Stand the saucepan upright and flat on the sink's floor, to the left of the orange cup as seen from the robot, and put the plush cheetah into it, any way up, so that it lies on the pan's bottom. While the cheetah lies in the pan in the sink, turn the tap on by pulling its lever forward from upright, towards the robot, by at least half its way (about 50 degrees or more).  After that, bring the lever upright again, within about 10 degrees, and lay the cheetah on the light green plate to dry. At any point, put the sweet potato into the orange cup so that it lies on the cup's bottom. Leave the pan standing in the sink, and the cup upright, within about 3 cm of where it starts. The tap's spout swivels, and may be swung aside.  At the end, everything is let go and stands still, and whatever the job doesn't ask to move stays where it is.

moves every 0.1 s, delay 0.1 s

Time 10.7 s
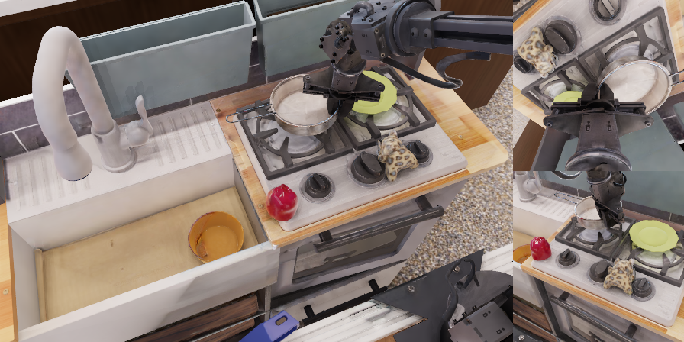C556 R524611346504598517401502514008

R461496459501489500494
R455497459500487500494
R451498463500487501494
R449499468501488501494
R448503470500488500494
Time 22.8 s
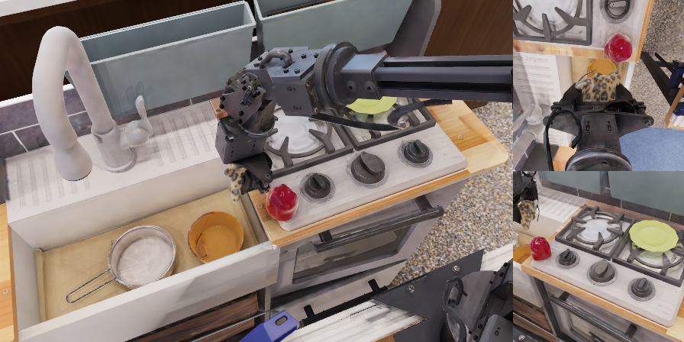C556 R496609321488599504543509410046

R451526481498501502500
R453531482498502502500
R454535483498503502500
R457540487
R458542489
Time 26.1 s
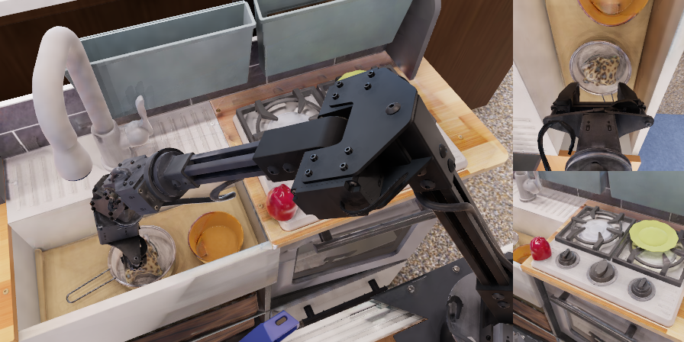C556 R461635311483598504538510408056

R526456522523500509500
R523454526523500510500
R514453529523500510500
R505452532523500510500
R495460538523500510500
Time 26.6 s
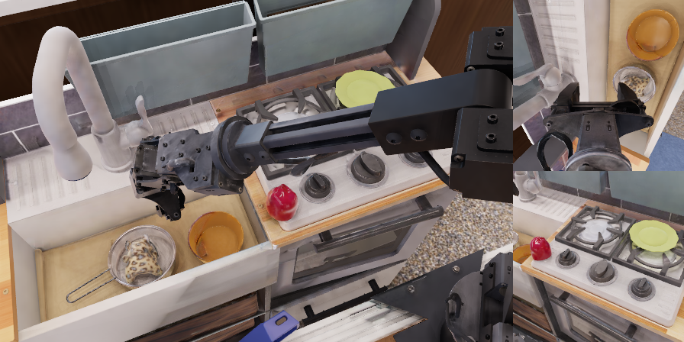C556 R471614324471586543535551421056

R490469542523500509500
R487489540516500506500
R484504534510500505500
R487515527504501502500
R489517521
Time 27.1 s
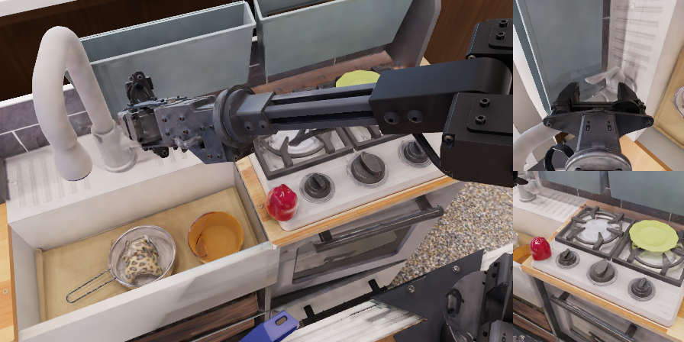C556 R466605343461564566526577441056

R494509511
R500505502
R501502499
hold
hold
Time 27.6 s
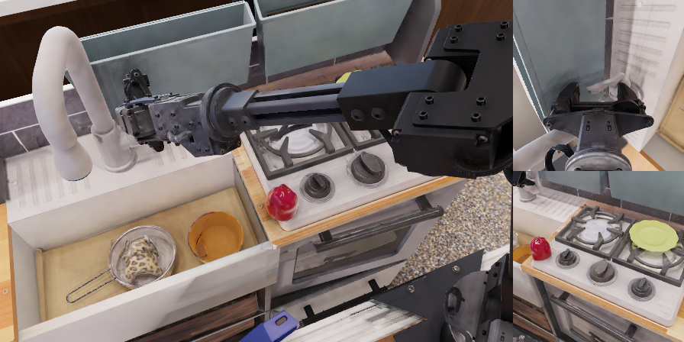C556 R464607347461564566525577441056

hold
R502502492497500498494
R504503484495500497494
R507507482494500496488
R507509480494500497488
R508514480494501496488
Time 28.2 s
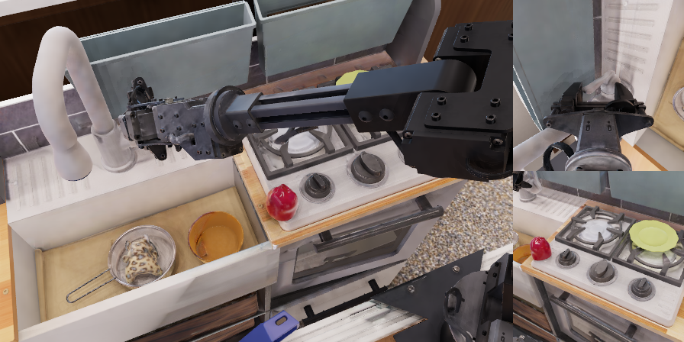C556 R465609343461568562526573437047

R507517482494501495489
R507521484494501496493
R507525484493501496500
R504513492497501497500
R502501501501501498500
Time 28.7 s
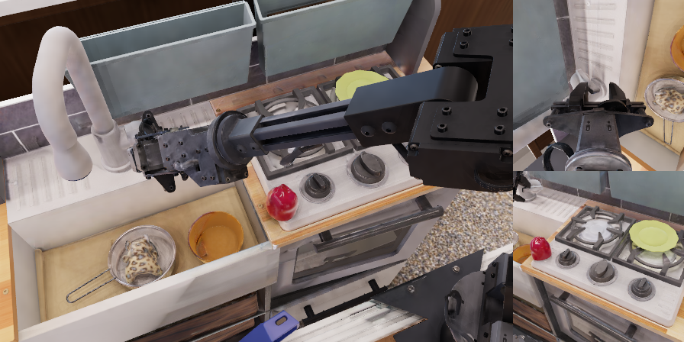C556 R468616334465576555529565430032

R501499502
hold
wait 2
R499492506502500499500
R497484511503500500500
R495480515505500503500
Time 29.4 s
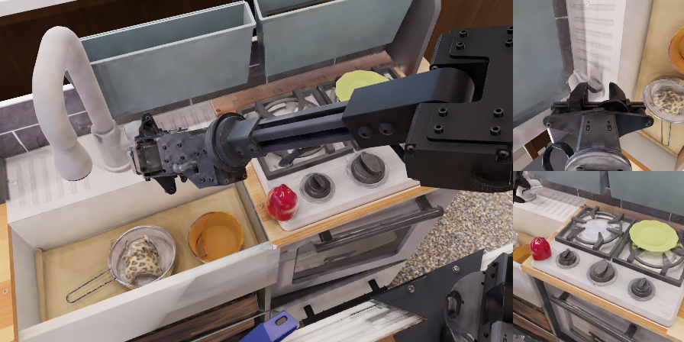C556 R468617334466576555531565430032

R495479518506500504500
R494482522507500503500
R492482525507500504500
R492489524506500504500
R492492523506500504500
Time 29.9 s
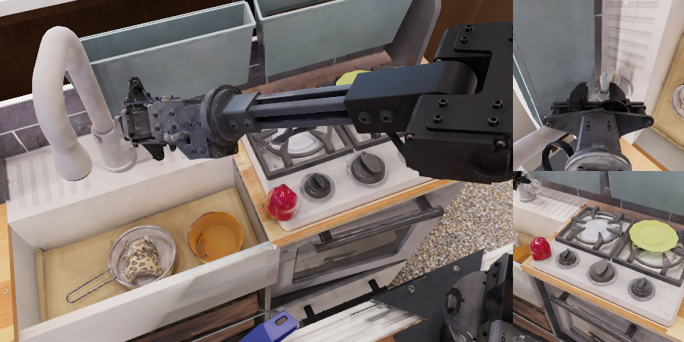C556 R464607344462567563527574438032

R497500512
R501503501499500500500
R501503497
hold
hold
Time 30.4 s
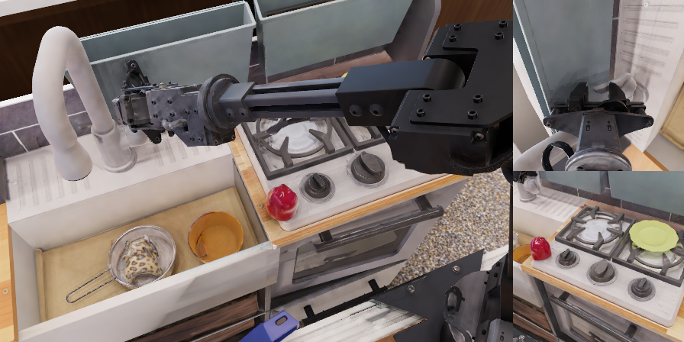C556 R463606348461564566526576441032

hold
R503493493500500500505
R508487486500500500505
R514487476495509503500
R515486467491517506500
R513500463487524507500
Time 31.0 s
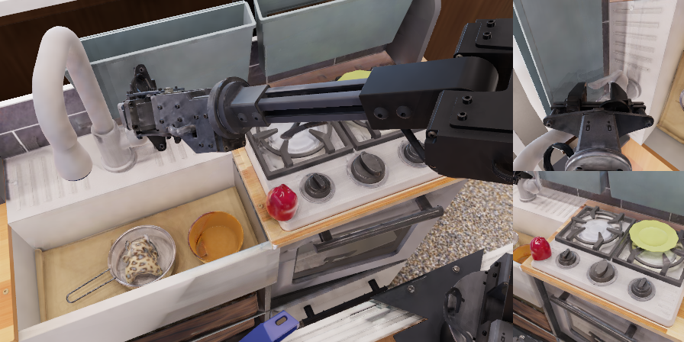C556 R467604342465567565519574435036

R512514464484530509500
R508527468482531508500
R506534473482530508500
R501537476483531508500
R498540478482531506500
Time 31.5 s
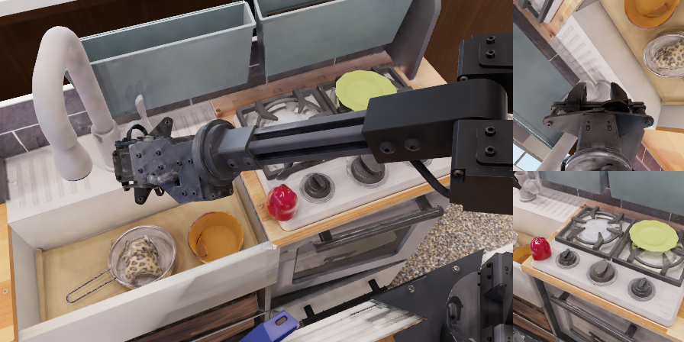C556 R470611325482580557470551420036

R491539479482531507500
R487537480482532508500
R484536481482532507500
R481536482482531507500
R481533484484527507500
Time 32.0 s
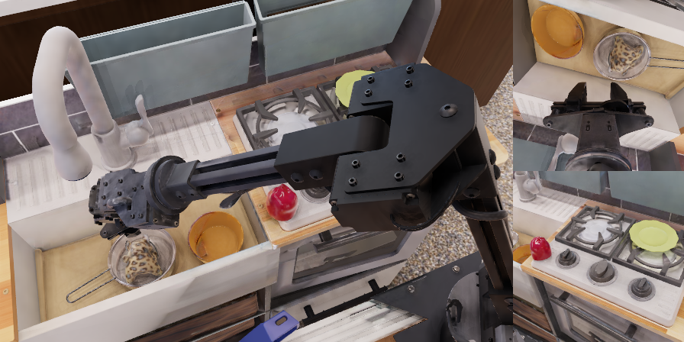C556 R462630312495595530417512446036

R481528484486523507500
R492515493493512502500
R502505501499502497500
R503501502
R502501501
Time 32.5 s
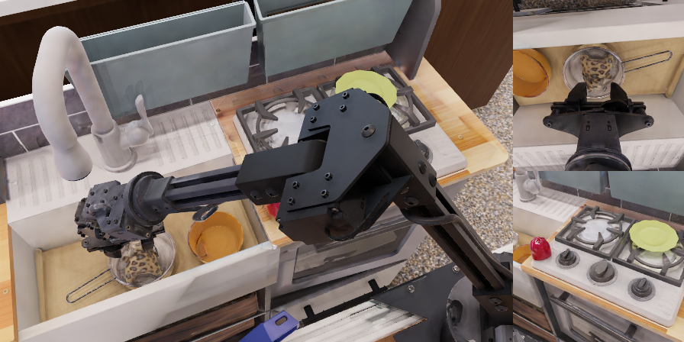C556 R456638308494599516405499468036

hold
R502501500
R502501499
hold
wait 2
R501509500500500499521
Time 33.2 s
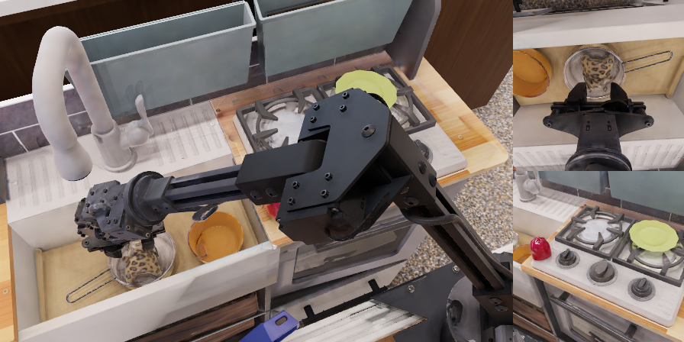C556 R456638308494599516405500468036

R501517500500500500521
R500520500500500500511
R500521501
R497519502501500502500
R494514503501500503500
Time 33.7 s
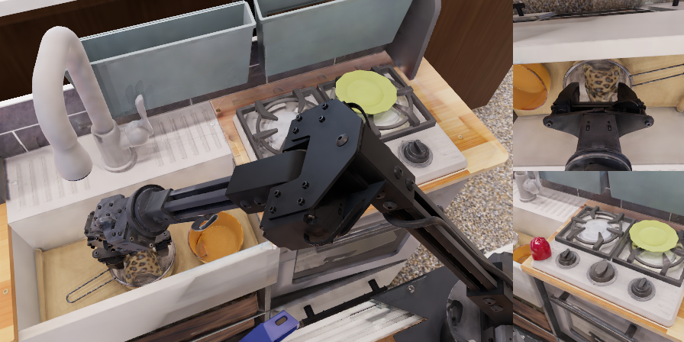C556 R458646307498599515405503468056

R497506501
R501502499500500500500
hold
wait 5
R499500500500500500494
R499499500500500501494
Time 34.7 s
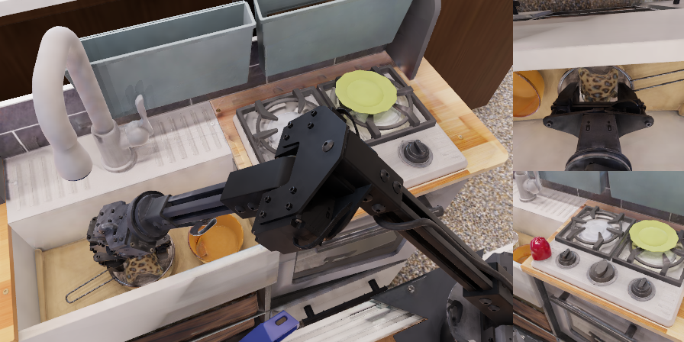C556 R457649308496599516405502468055

R501501500500500500488
R500501500500500500488
R499500500500500500488
R499500500500500500488
R500500500500500500488
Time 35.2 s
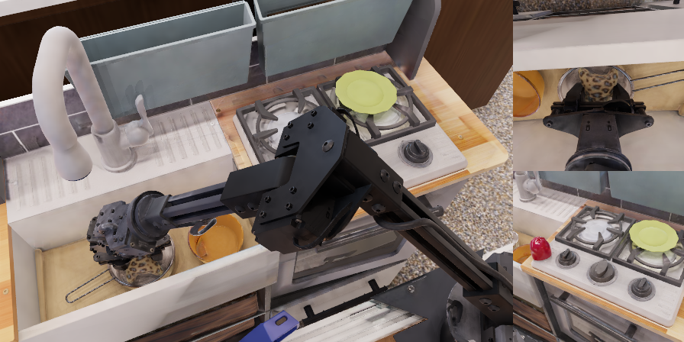C556 R457649308496599516405502468040

R501500501500500500494
R500500500500500500494
R501489499500500500494
R502479499500500500504
R506473498499499500500
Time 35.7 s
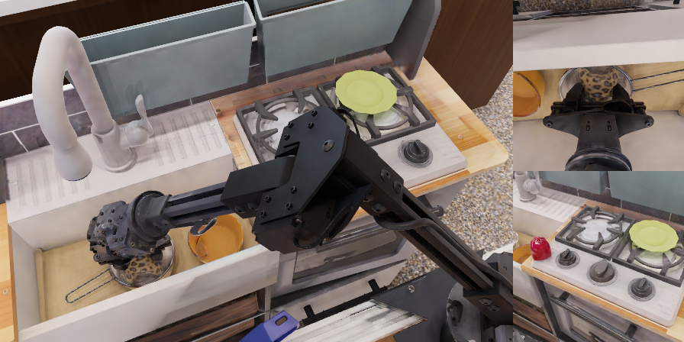C556 R457648308496599516405501468040

R510468497499499499500
R505479498
R498492501501500501500
R498498501
hold
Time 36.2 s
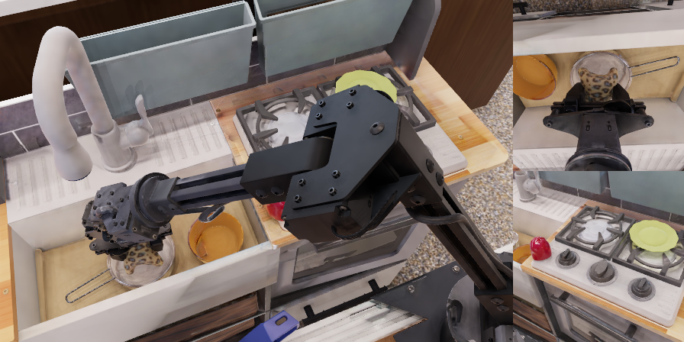C556 R459639307496599516405501468040

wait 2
R508489503
R516478505
R525465509
R531457514
R534455520
R534457523
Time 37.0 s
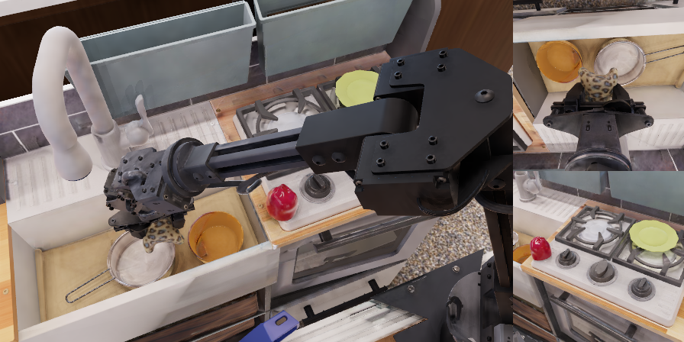C556 R469625311495598517406501466040

R537463527
R540467529499503500500
R544477532499503500500
R546485533
R547492534
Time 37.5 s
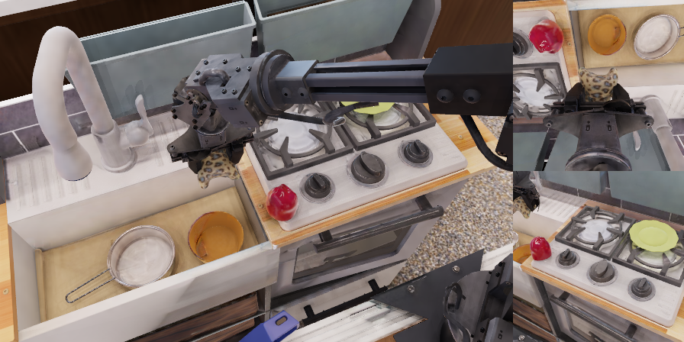C556 R488610326496599517406501467040

R547496535
R548498534500503500500
R546498535500503501500
R546498534500503501500
R547498535501503502500
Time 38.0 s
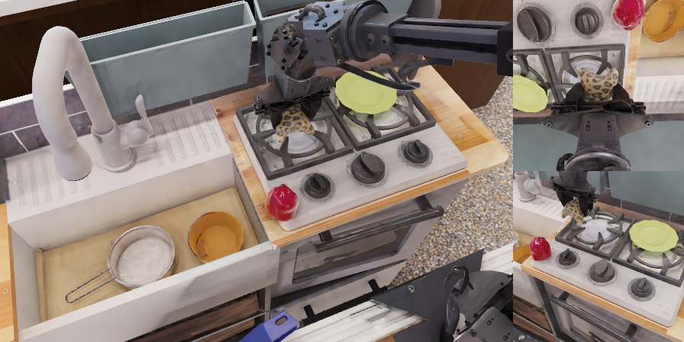C556 R512609342498599514406503467040

R546498535501502502500
R547499536
R545501535
R544507532499503500500
R528517519
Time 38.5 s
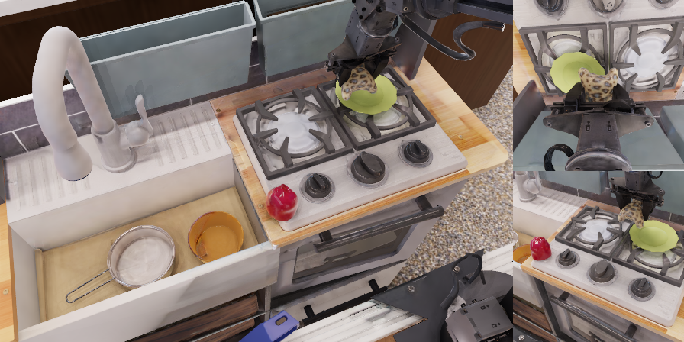C556 R533607358496598517405502468040

R513526508
R504526501
R502524497498500501500
R499512498
R498501501
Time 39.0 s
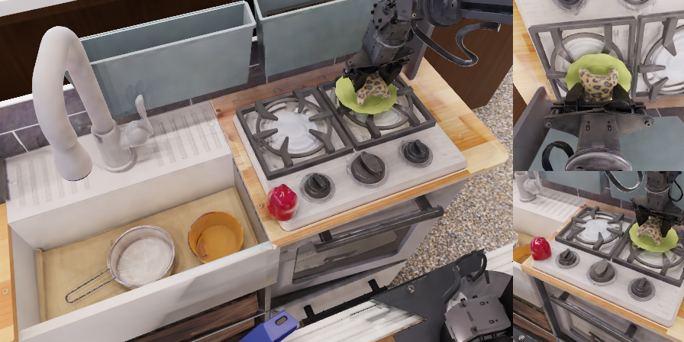C556 R541616363497599516405502470040

R498499501
hold
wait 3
R500501501501500500518
R500499501501500500518
R500501499499500500511
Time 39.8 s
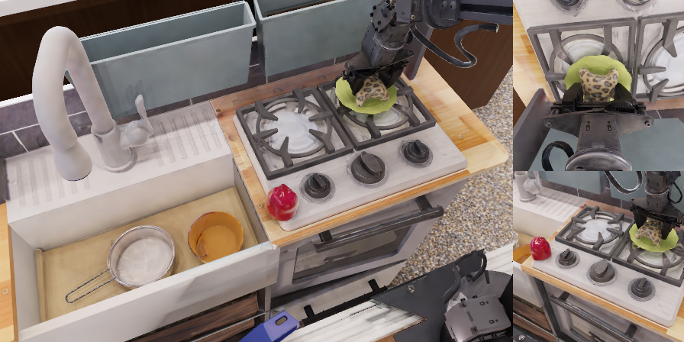C556 R541616363496599516405501470050

hold
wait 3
R500487500
R500475499
R496467494501497500500
R492463489501494499500
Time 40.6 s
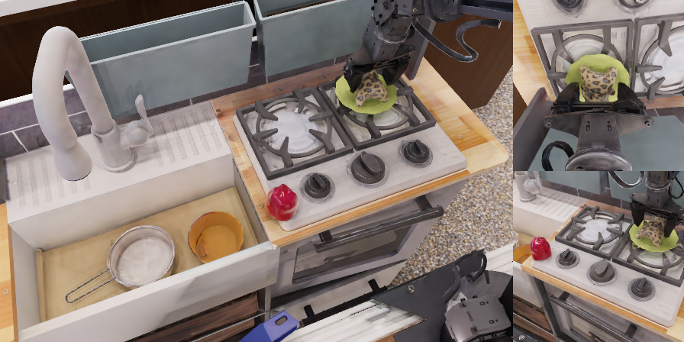C556 R541612362497599513405501470056

R481479473500482497500
R469497458498470496500
R465506450497467496500
R466507450497467496500
R466505452497467495500
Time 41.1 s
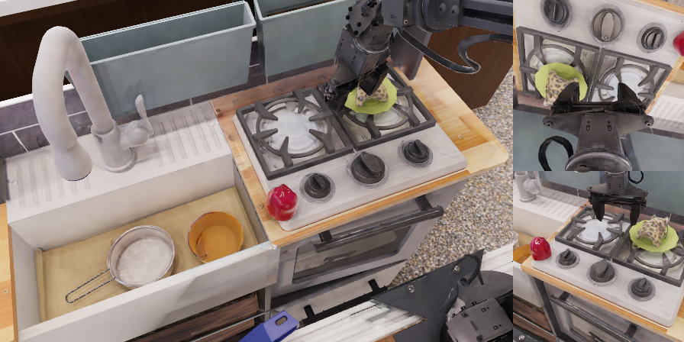C556 R530607345497600507424502436056

R466506453498467495500
R466507451497466496500
R467507451497466496500
R475509456496471495500
R483510462496474494500
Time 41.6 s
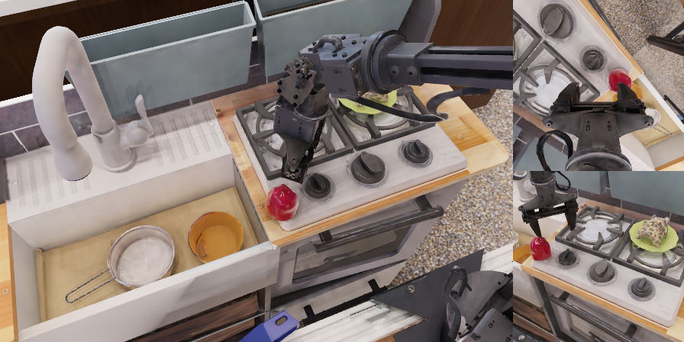C556 R514611323501600500471501404056

R490503481499486498500
R495498496501498501500
R499497502
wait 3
R501508500
R500516500
R501523500
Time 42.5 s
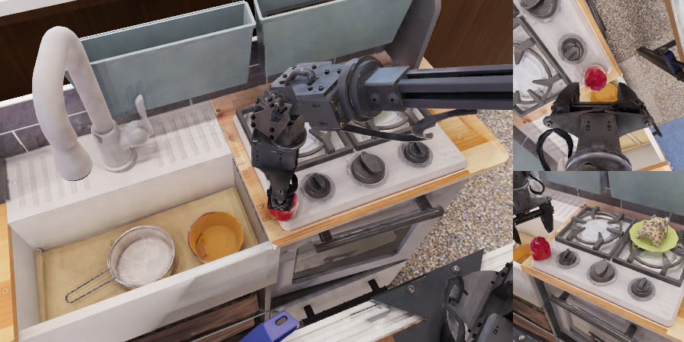C556 R510612317502600501488501401056

R502526499
R503523498
R505522497
R502511499
R500501500
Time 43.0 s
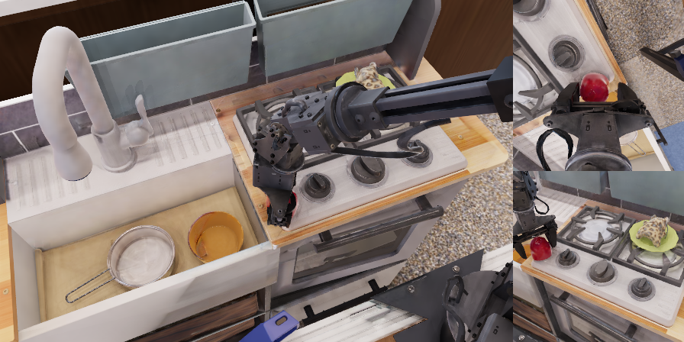C556 R510622317502600501488501401056

hold
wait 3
R500501500500500500494
R500501501500500500494
R500500500500500500488
R500500500500500500488
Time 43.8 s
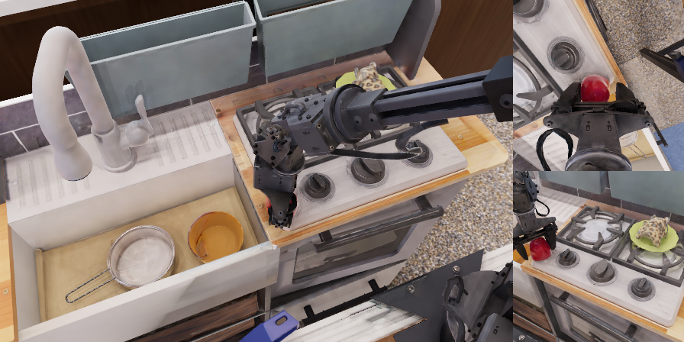C556 R511622317503600501488501401049

R500500500500500500488
R501500500500500500488
R500500500500500500490
R500501500500500500492
R500500500500500500494
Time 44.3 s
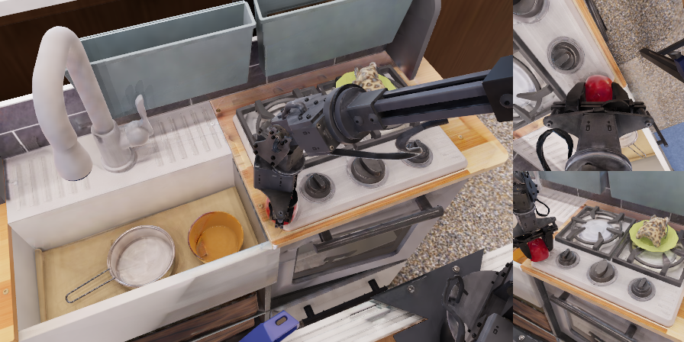C556 R511622317503600501488501401038

R501500500500500499494
R501494500500500500504
R500488500
R497481500
R495477500501500501500
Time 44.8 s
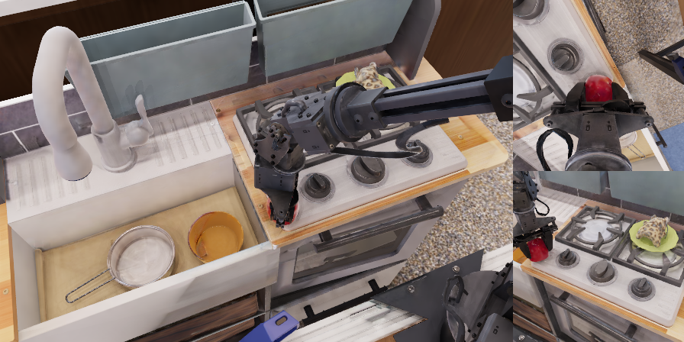C556 R511621317504600499488500401038

R498486500
R502498499500500500500
R502502499
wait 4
R488500498500501499500
R476499498500503500500
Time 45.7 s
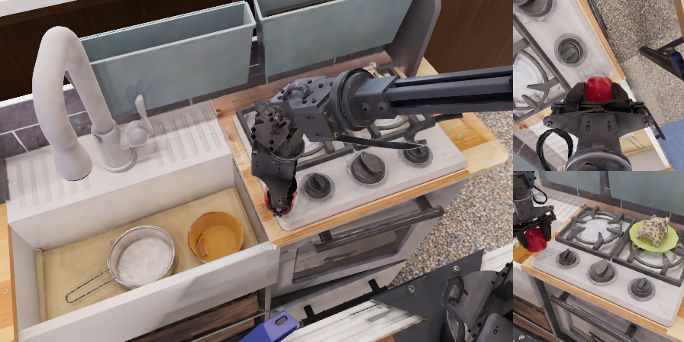C556 R509616317502600501486501401038

R461502497500503500500
R452506496499504499500
R458520495499502498500
R468532496500501499500
R484541497
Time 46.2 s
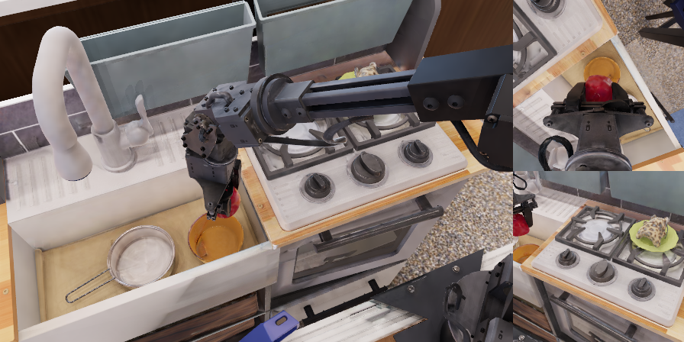C556 R491620316502600500479501402038

R493543499
R498543499
R501543499
R501534498
R501525498
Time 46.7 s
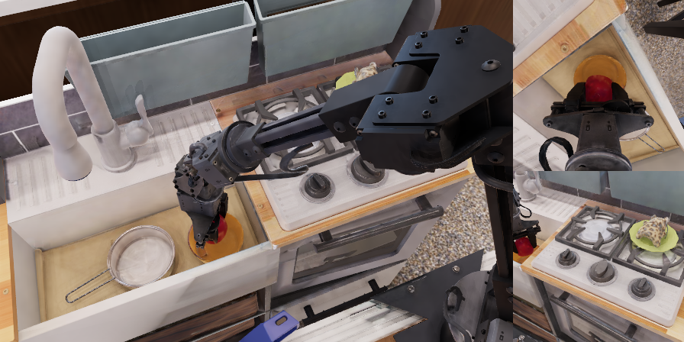C556 R487639316502600501479501402038

R498518499
R495515500501499501500
R498509499500499501500
R503503499499500499500
hold
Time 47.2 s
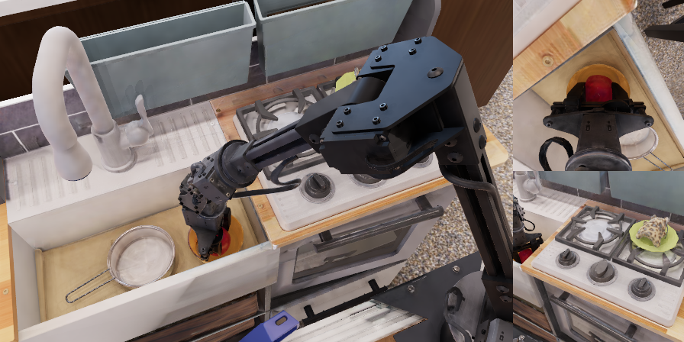C556 R487646316503600500479501402038

hold
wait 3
R500500500501500500514
R500500500500501500505
hold
hold
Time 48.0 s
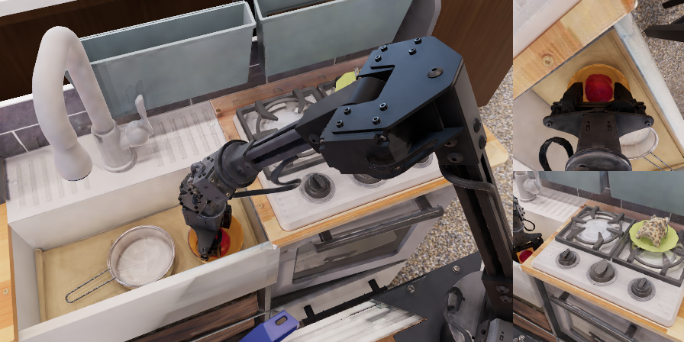C556 R487646316503600500479501402046

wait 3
R500490500
R501480500
R500471499
R498463501
R498455501
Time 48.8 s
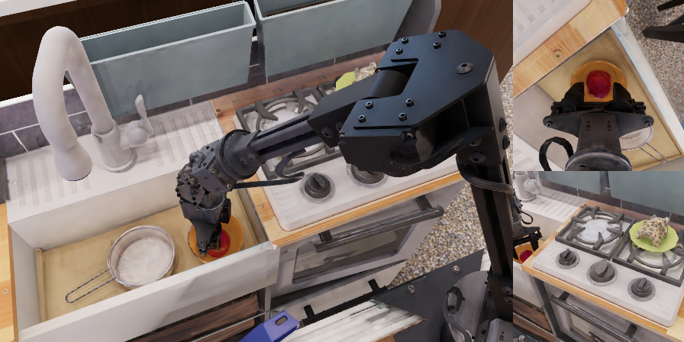C556 R488639316504600499479500402043

R499449501
R506448496
R513450492
R526463484
R538478476
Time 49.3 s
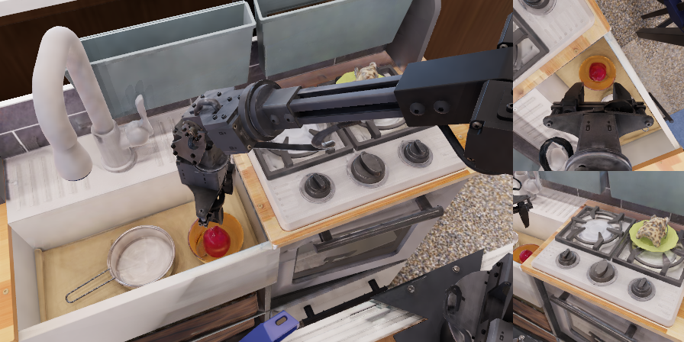C556 R492617314503600500478500402043

R543486473
R542488474
R536492477
R530494481501499500500
R514496491
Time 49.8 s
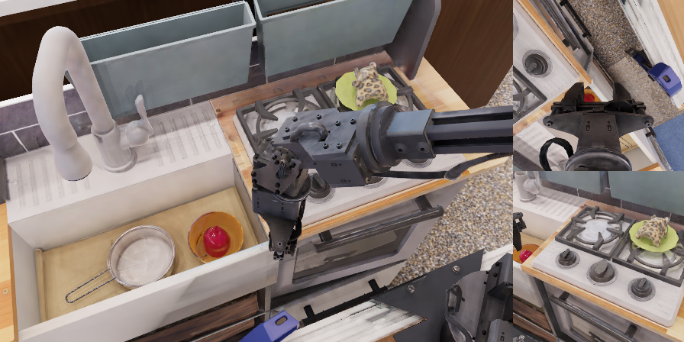C556 R511612302505600498477499403043

R500496500501499502500
R497498502
hold
hold
hold
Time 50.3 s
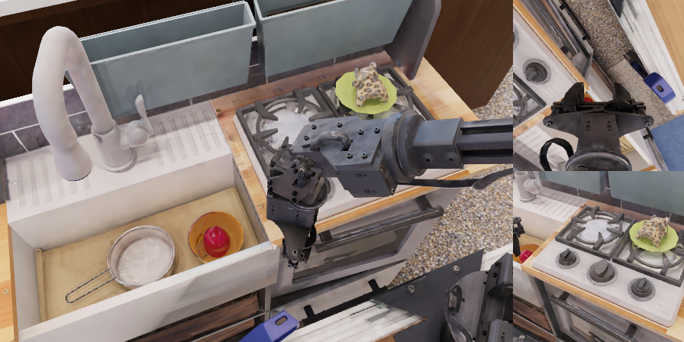C556 R514611299505600499478500402043

hold
hold
hold
hold
hold
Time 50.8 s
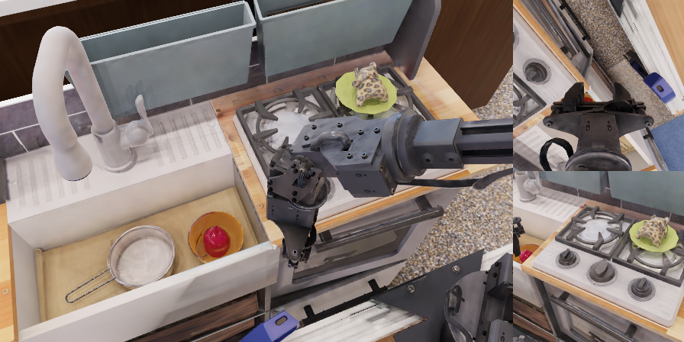C556 R514611299505600499478500402043

hold
hold
hold
hold
hold
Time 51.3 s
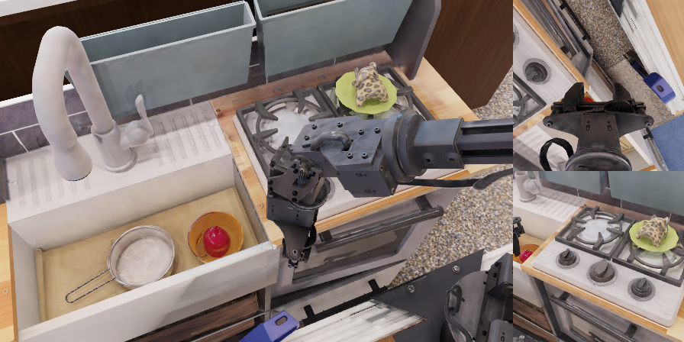C556 R514611299505600499478500402043

done
